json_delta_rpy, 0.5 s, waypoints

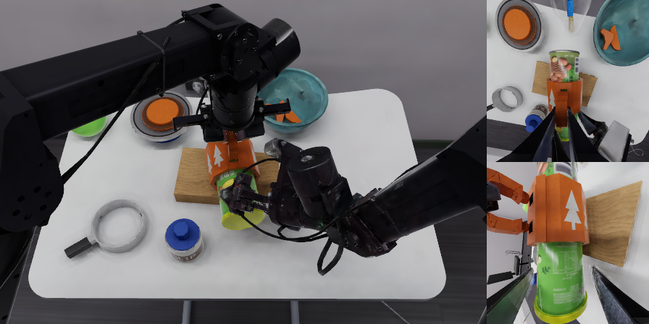R 281 -22 82, 41 67 -62, 11 -71 -70, 87. L 358 -1 159, 21 6 -98, 18 -98 -2, 14. Camera -33 -27 708, 53 1 -85, 0 -100 -1

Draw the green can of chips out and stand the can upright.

{"right": {"position": {"x": 6.5, "y": 9.6, "z": -6.3}, "rotation": {"roll": 0.4, "pitch": -0.4, "yaw": -0.1}, "grip": 0.96}, "left": {"position": {"x": 0.4, "y": 0.1, "z": 1.5}, "rotation": {"roll": 0.0, "pitch": -0.4, "yaw": 0.0}, "grip": 0.00}}
